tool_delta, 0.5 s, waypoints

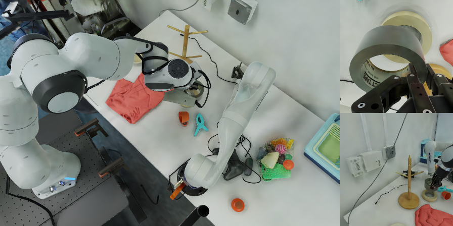R 73 974 528, 13 95 30, -96 5 27, 18. Camera 1093, 0 93 37, 100 0 0

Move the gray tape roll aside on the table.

R699490418511501544482
